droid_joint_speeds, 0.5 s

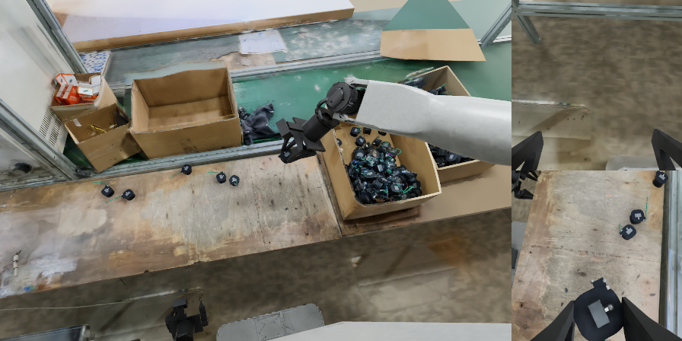R joints -60 -54 81 98 -25 -21 54, 541 -118 252, -3 57 -82, 99 10 4, 36. L joints -28 5 3 -68 4 -4 4, 261 288 -215, 69 0 -72, 1 -100 0, 89. Torso joints -155. Base. Head -12 58. Camera 167 47 837, 50 -10 -86, -21 -98 -1

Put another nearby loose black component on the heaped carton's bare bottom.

[-0.01, -0.14, -0.07, -0.11, -0.07, 0.02, -0.01, 0.99, 0.00, 0.00, 0.00, 0.00, 0.00, 0.00, 0.00, 0.01, 0.000, 0.000, 0.000, 0.000, 0.00, 0.00]
